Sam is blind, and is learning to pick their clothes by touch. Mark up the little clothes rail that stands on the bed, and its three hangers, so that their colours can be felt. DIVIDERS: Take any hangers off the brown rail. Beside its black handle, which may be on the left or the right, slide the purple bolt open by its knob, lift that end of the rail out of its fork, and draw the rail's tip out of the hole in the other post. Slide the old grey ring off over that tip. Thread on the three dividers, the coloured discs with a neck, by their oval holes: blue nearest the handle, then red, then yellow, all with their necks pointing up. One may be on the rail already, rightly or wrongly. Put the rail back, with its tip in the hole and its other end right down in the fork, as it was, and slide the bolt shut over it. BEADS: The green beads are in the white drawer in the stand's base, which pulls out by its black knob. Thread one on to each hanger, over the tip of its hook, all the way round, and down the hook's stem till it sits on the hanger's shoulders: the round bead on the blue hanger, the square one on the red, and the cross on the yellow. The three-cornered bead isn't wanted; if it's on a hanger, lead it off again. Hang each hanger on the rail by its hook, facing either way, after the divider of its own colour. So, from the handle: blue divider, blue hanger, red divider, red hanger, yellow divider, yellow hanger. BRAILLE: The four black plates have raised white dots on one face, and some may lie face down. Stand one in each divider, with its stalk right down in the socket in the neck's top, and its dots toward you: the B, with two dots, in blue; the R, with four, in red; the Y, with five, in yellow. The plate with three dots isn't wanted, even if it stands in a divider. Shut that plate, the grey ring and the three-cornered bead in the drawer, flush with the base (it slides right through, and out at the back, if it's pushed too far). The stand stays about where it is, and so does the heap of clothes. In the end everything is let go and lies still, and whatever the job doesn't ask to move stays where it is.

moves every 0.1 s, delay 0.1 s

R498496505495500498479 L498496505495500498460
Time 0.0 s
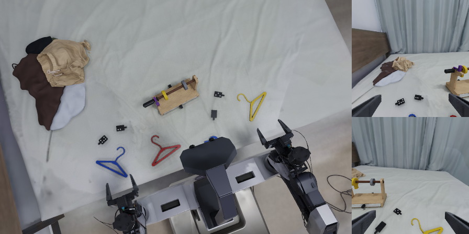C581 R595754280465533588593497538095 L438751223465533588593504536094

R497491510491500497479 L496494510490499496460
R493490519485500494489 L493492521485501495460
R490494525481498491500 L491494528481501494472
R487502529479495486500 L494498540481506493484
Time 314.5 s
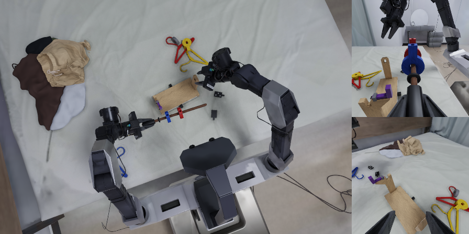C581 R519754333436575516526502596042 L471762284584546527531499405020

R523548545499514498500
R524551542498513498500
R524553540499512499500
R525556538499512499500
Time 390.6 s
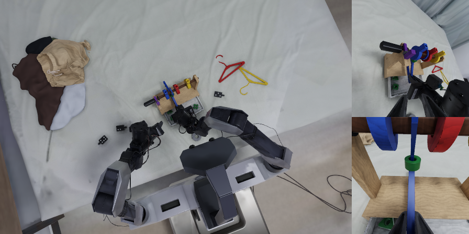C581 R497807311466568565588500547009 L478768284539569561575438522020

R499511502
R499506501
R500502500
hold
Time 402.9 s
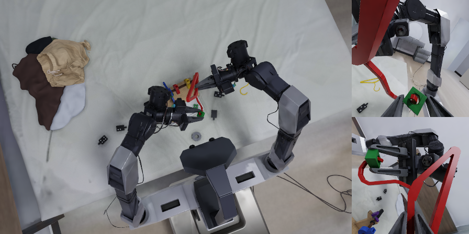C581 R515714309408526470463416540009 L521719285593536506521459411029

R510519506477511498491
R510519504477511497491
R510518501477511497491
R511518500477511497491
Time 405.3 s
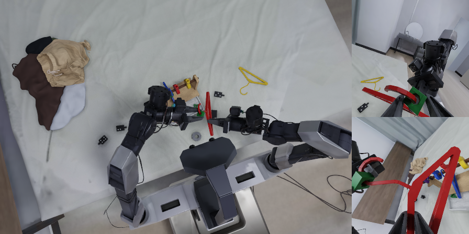C581 R528738281408535518540585535009 L521719285593536506522459411029

R496486483477512499492
R495485484477512499492
R494484486478511499492
R492482488479511499492
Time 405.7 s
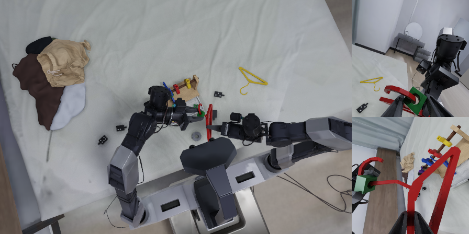C581 R527733275413545520545589496009 L521719285593536506521459411029

R492483493485508499492
R491484498492505500492
R492487501497502500492
R492486502
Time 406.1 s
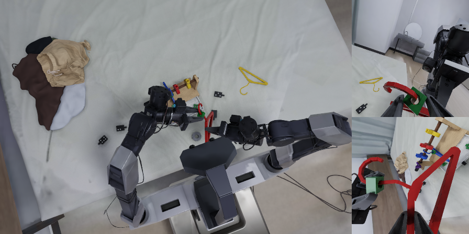C581 R524727272415549520544586475009 L521719285593535506521459411029

R493488503502499499492 L500501502
R494489504505498498492
R497495505511494498492
R499500506515492498492
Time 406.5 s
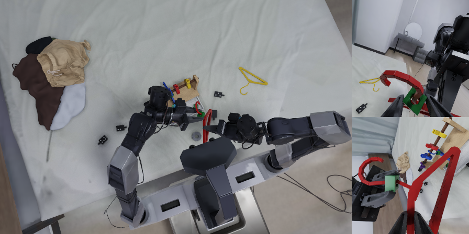C581 R522722273415550519547587482009 L521719285593535505521459411029

R501503507516492498492
R501503508516491498492
R501500508512493499492
R499497507509496499492
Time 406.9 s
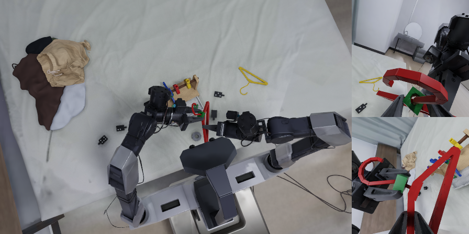C581 R522722275414548518550586508009 L521719285593535505521459411029

R499498505505498499491
R499499503
R500500503
R500500502
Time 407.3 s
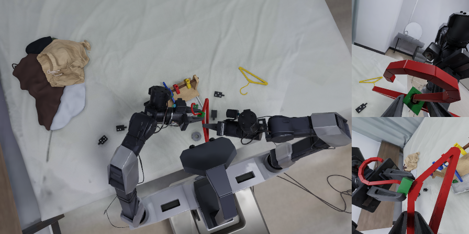C581 R522722276414547518550585515009 L521719285593536505521459411029

R500500502
hold
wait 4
L499500500500500500514
L500500500500500500511
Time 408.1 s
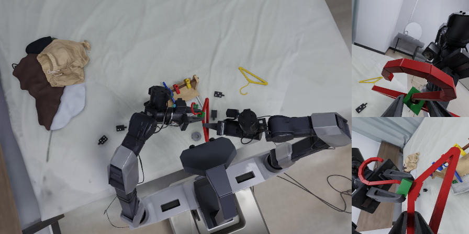C581 R522722276414548518550585515009 L521719285593536505521459411030

L500500500500500500508
hold
hold
hold
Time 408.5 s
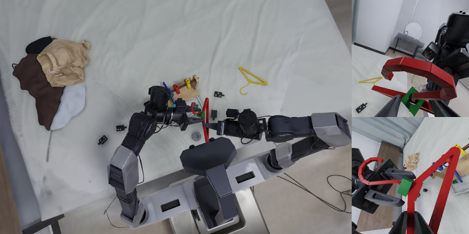C581 R522722276414547518550585515009 L521719285593536505521459411039

L491496499
L482492499
L477490500
L477489500
R511507502498507498491 L480502504495495503492
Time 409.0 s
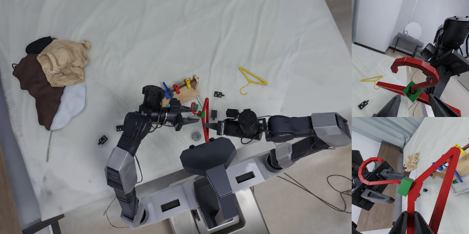C581 R522722276414547518550585515009 L516717284593536504520458411039

R522513504497513495491 L482514508488492507492
R519527513497518494491 L490531510481488510500
R511538525497522494491 L498545513475484512500
R501547532497522493491 L504554511474483513500
